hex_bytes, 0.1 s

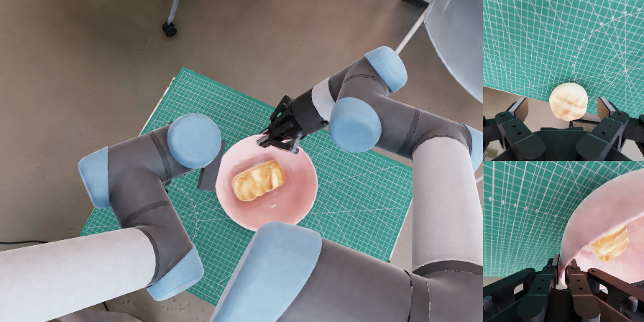R 50 861 357, -66 74 -12, 0 -16 -99, 7. L -160 853 298, -33 92 19, -22 12 -97, 85. Camera 951, 0 94 34, 100 0 0

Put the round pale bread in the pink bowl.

800800800800800800FEF7AA8218647BB7DC868000
